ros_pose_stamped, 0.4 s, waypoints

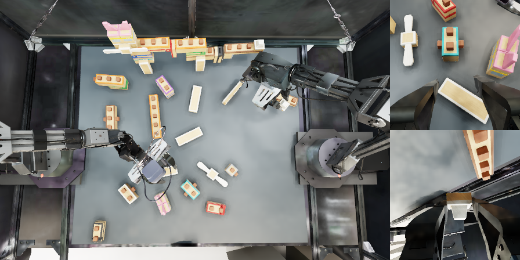R 180 -309 78, -32 -54 -78, 77 -63 12, 30. L -54 73 66, -50 -59 -63, -76 66 -1, 48. Camera 0 0 850, 11 -2 -99, 0 -100 2
right_pose: {position: {x: 0.1800, y: -0.3087, z: 0.0780}, orientation: {x: 0.860, y: 0.386, z: -0.271, w: 0.194}}
right_gripper: {position: 0.0303}
left_pose: {position: {x: -0.0540, y: 0.0731, z: 0.0658}, orientation: {x: 0.372, y: -0.822, z: 0.185, w: 0.391}}
left_gripper: {position: 0.0478}

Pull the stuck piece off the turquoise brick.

right_pose: {position: {x: 0.1946, y: -0.3409, z: 0.0753}, orientation: {x: 0.821, y: 0.461, z: -0.275, w: 0.194}}
right_gripper: {position: 0.0000}
left_pose: {position: {x: -0.0539, y: 0.0731, z: 0.0658}, orientation: {x: 0.371, y: -0.822, z: 0.185, w: 0.391}}
left_gripper: {position: 0.0489}
